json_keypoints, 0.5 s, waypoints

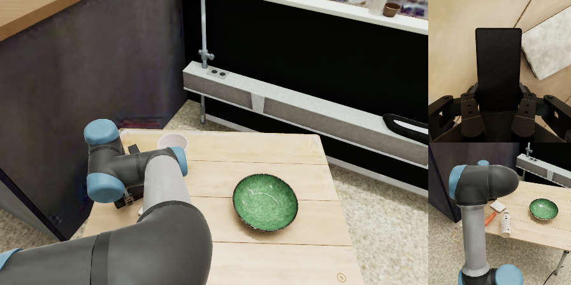R 615 266 42, 0 0 -100, -88 -47 0, 48. Camera 145 27 822, 66 -4 -75, -4 -100 2
{"arm": {"points": [616.0, 266.2, 162.3, 645.4, 282.3, 42.2, 585.5, 250.2, 42.4]}}

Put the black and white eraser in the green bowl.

{"arm": {"points": [604.1, 168.4, 205.8, 614.3, 176.3, 85.7, 592.0, 160.1, 85.9]}}
